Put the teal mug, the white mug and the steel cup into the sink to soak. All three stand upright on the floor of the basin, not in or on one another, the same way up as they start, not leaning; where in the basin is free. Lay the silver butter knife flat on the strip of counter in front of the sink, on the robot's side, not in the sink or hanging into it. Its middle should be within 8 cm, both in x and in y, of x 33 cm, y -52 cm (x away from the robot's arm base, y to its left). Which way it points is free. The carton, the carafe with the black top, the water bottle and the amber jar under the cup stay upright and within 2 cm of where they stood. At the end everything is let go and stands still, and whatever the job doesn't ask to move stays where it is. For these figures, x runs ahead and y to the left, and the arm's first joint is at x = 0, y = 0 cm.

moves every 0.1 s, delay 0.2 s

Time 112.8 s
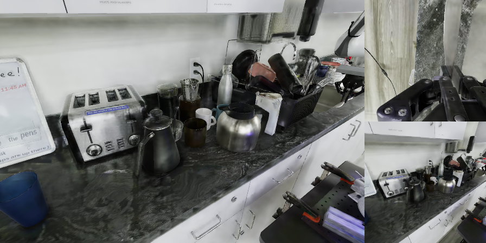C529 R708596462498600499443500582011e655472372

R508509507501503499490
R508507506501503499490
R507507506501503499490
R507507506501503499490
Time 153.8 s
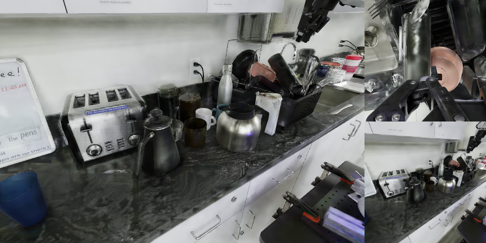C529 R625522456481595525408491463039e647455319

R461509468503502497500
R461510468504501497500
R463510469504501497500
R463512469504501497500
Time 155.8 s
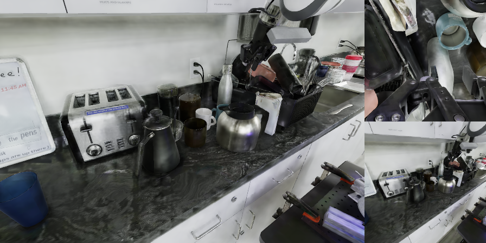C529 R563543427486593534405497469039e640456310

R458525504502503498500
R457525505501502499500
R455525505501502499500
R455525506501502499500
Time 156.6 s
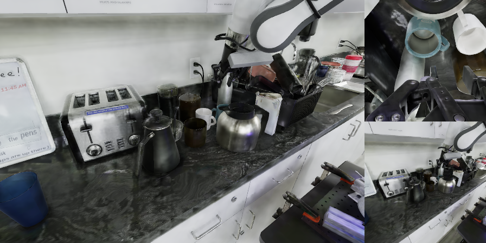C529 R540558426492593536403501476039e629456329

R455529503498502499500
R457528502498502499500
R465521499
R470519499
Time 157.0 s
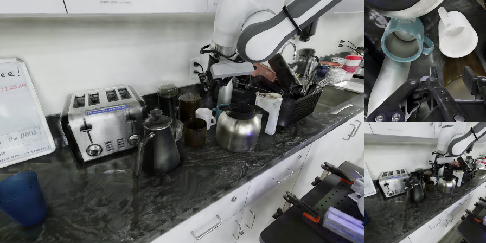C529 R528566427494593535402501479039e625460343

R475516499500500500500
R479514499
R482513498501501499500
R484511498
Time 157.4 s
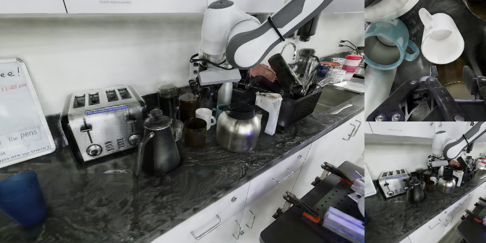C529 R521573428494594533402501480039e620464353

R486509498
R486508498
R488507498
R488507498
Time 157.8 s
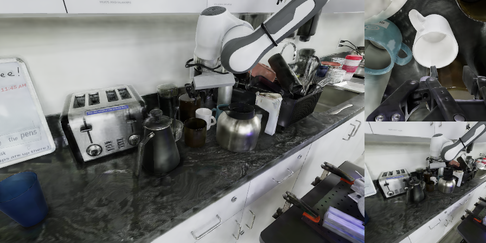C529 R517576428495594533402501482039e618466357

R489506497
R490504497
R492502497
R494500497
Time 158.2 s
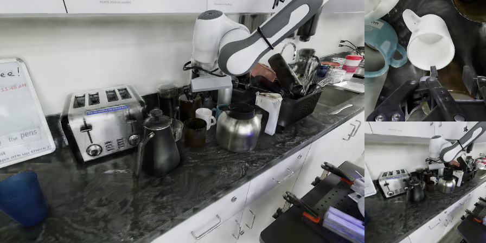C529 R515579428495594533402501482039e616468359

R495499497
R495499496
R496499496
R497500496
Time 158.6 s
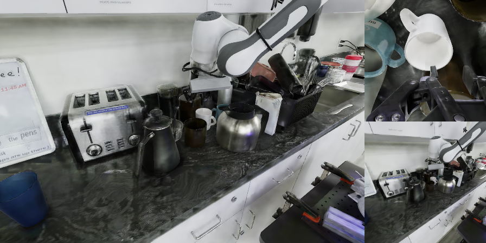C529 R515579429495594533402502482039e616468359

R498500498
hold
hold
hold
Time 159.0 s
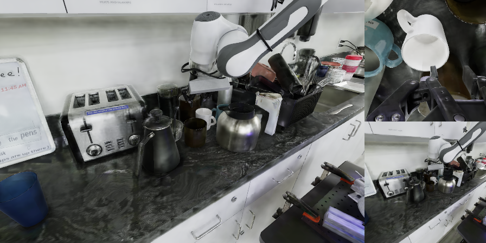C529 R514579428495594534402502481039e615468359

R501509500
R501517500
R501524499
R501528499
R500526500
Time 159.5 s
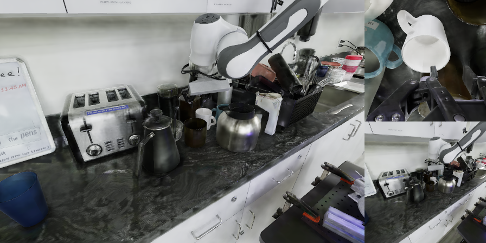C529 R514581428496594535402503481039e615469360

R499523500
R499518500
R499515500
R499511500
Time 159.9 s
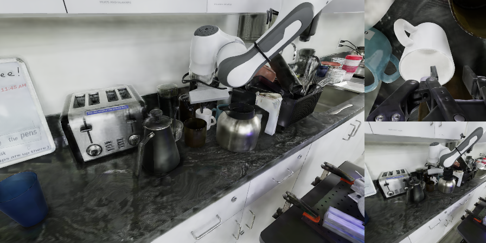C529 R514588428497594534402503482039e613472363

R499509500
R499508500
R499507500
R499504500500500502461
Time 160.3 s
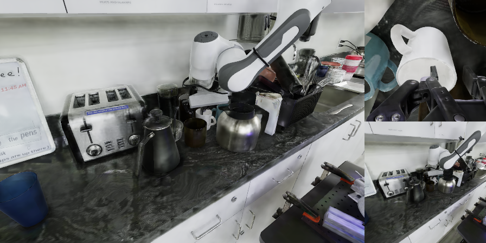C529 R514592428497594534402503482039e612473365

R499502500500500502461
R499499500500500502461
R499497500500500502476
R499495500500500501491
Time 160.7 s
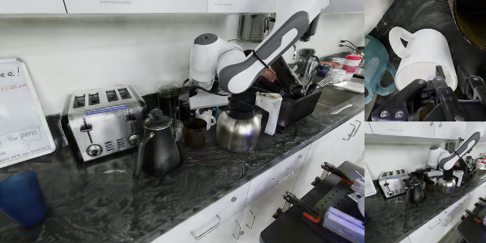C529 R514593428497594534402503482016e612473365

R499493500500500501491
R494481501500499501491
R490470502
R488450497
R489435490
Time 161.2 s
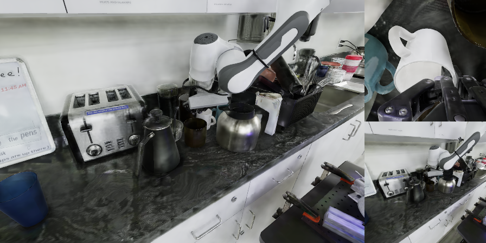C529 R513592428496594534402502482009e612473365

R496425479499497500491
R504420470499496500491
R516421463499496500491
R526425460499496499491
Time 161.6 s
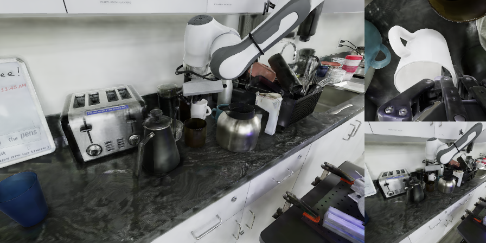C529 R508578427495594534402501481009e613470361

R538432459500497499491
R546437460500497499491
R556443463
R563447467
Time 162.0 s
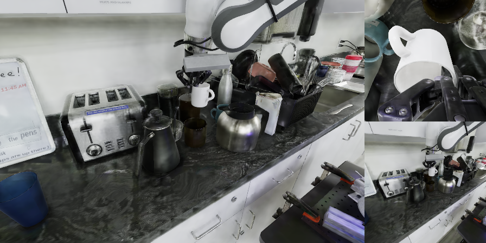C529 R509557417493594532402500478009e619462346

R565455474
R564463481502501500491
R559470486
R545479490
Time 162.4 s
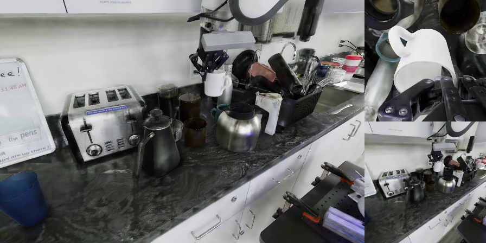C529 R522543408494595532403502477009e628457327

R538483492500501502491
R532486492
R529487493
R526487493499500503491
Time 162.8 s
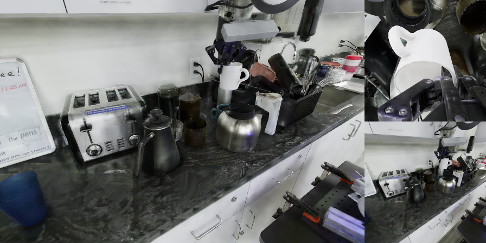C529 R534538406497594534402504479009e633456315

R523487493500500503491
R520487492500500503491
R519488491499500503491
R518488491499499504491
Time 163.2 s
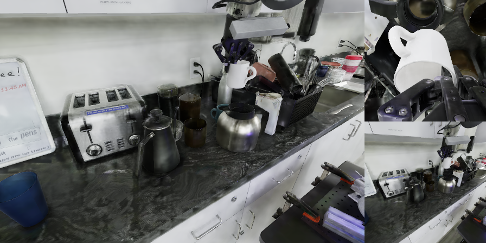C529 R540537407498594534402505480009e636456311

R518488492499499504491
R517488492499499504491
R514489492499499504491
R510490492499499504491
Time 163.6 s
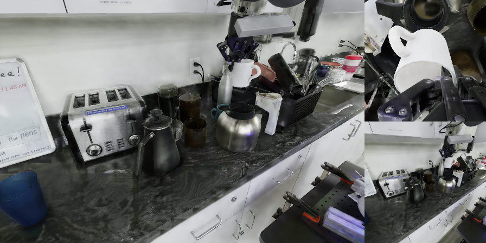C529 R543536406498594534402505481009e637457309

R508491492499499504491
R507492492499498504491
R507492492499498504491
R507492494500499503491
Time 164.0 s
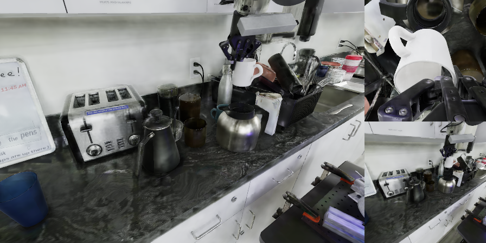C529 R544535406498594533402505481009e638457307

R505492495
R502495497
R499498499
R498501501
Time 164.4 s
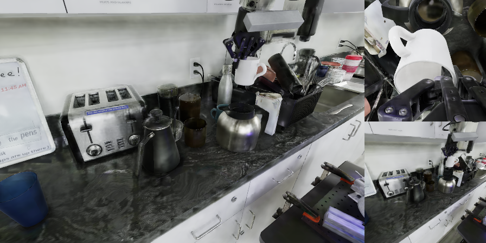C529 R546533404496594533402502480009e640458304

R497502502
R496502503
R496502503
R496502503
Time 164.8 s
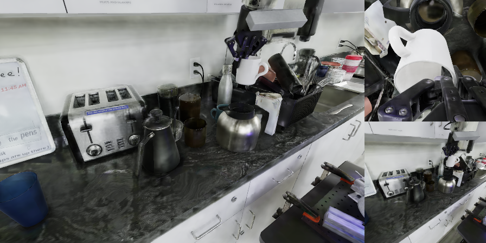C529 R547533404495594533402502480009e641458302

R497502502
R497502502
R497502502
R497502502
R498501502
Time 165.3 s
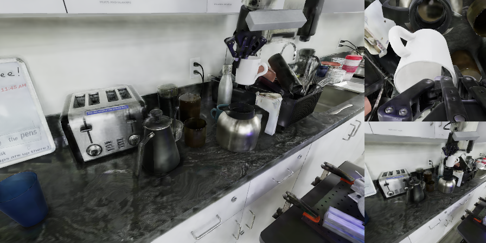C529 R546533404495594533402502480009e641458303

R498499501
R499498501
R499497501
R500497501
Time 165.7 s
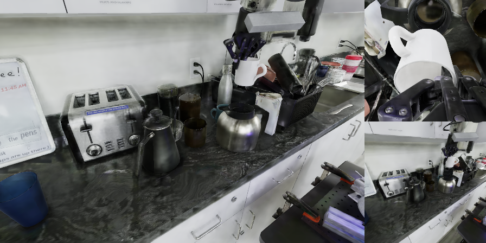C529 R546534404495594533402501480009e640458304

hold
hold
hold
hold
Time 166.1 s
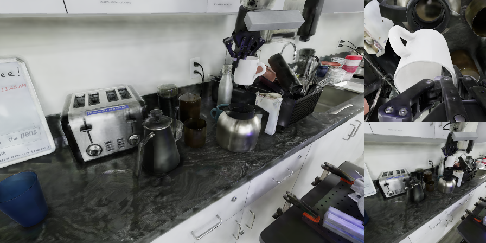C529 R545533404494594533402501480009e640458304

R516498501
R531495502500502499491
R542492503
R552490502501503500491
R557489498502503501491
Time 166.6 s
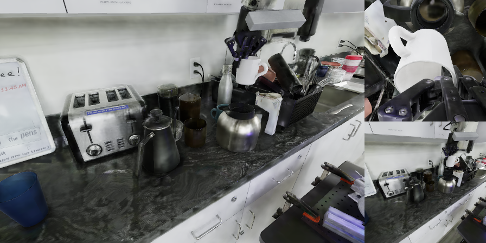C529 R548533406496595532402502481009e641458303

R557489494502503501491
R557490492502503501491
R557492493502503501491
R555494494501502501491
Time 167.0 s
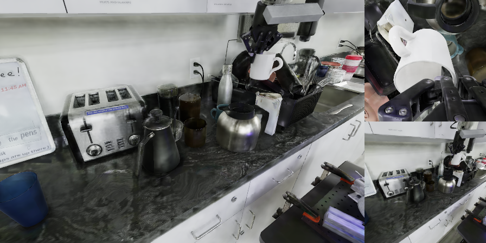C529 R562530410497595532401503485009e645459299

R554495497501502501491
R554496498501502501491
R553497500502503501491
R554497501502503501491
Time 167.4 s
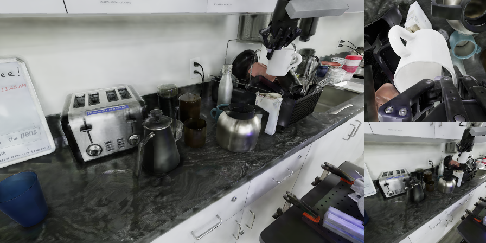C529 R577528411499595532401503488009e650462292

R555498502502503501491
R554498502502502500491
R555498503503502500491
R555498504503502499491
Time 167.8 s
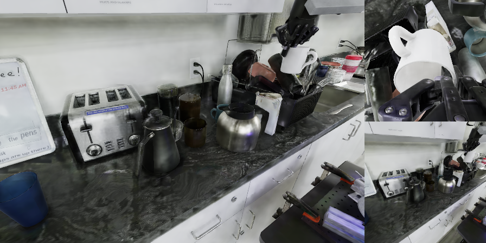C529 R591527413498595531400501491009e652464288

R555499505503502498491
R555499506503502497491
R554500506503502497491
R553500506503502497491
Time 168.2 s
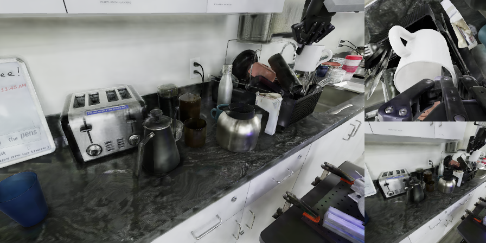C529 R605526417498595531400499494009e654466285

R552500507503502498491
R552500508503501498491
R550499508503501498491
R549499511503500498491
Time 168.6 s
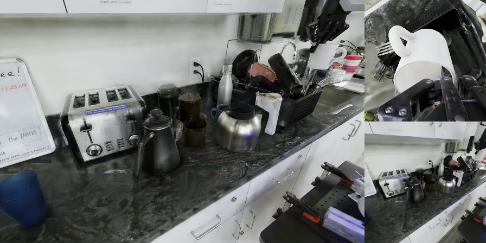C529 R619526421499595530400500497009e654466284

R548498513503500498491
R546497515503500497491
R546498519503500497491
R545499523503499497491
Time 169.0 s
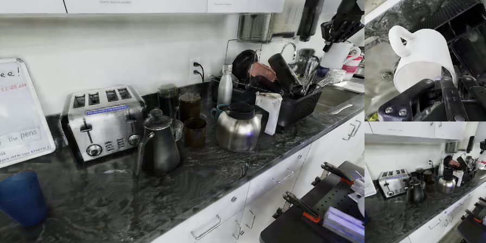C529 R634526424499595531400499499009e654466284

R543500526502499497491
R543503529501498497491
R542504532501498497491
R541505533501498496491
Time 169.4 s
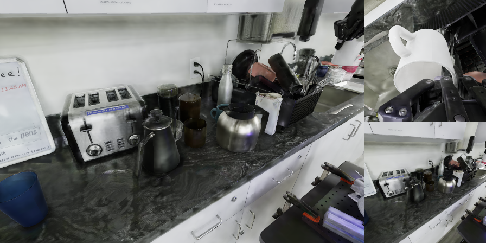C529 R647525429499595532400499499009e655465286

R540507535500497496491
R538509536500497496491
R536511537500496496491
R532514539500496497491
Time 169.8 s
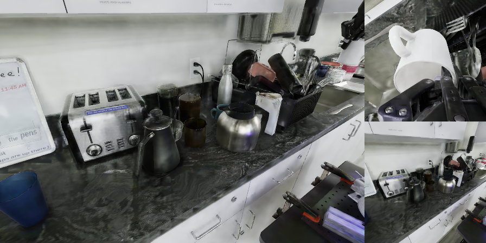C529 R659526437498595532400499498009e655462294

R528517540500496498491
R524519541500495499491
R519522542501495500491
R516524542501495500491
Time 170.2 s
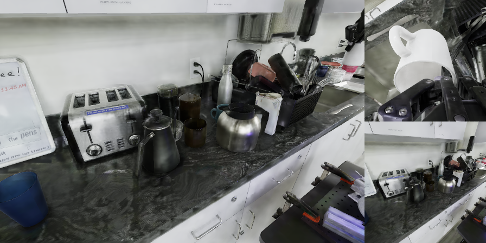C529 R672530446500595532400502496009e655458305

R514525541501495500491
R512528541500495500491
R511529541500495500491
R511530541501495500491
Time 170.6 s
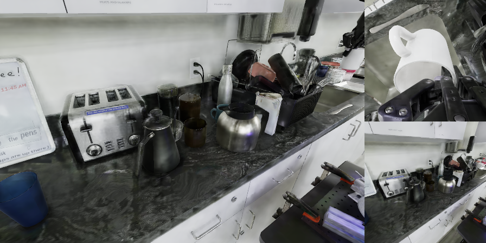C529 R679537456499595532400502492009e655456318

R511532540501495500491
R511534540501495500491
R510534538501495500491
R510535539501495499491
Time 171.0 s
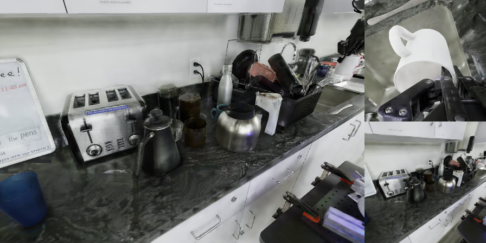C529 R684546465497595531401501488009e652457333

R510535538501495499491
R510535537501495499491
R512536537501495498491
R514538536501495498491
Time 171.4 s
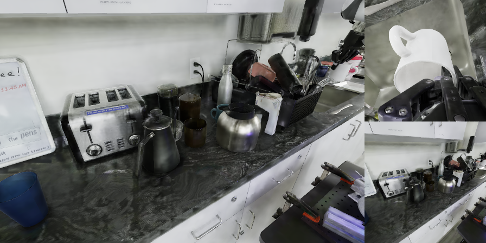C529 R687557475495595531402500482009e648459348

R513537535501495499491
R512539535501495499491
R511539535501494499491
R510538534501494500491
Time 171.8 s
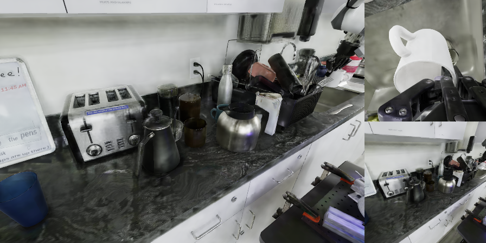C529 R691568483494595531403501477009e645465363

R510538534501494500491
R509538533501494500491
R509537532501494501491
R508537532501494501491
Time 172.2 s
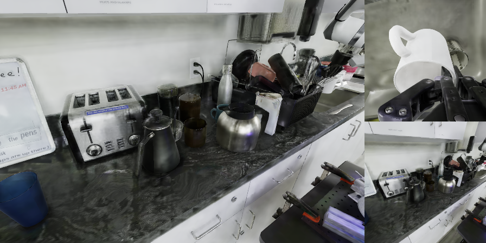C529 R695580492493595530404502471009e646474375

R508537533501493501491
R507536532501493501491
R507537532501493501491
R507538533501493501491
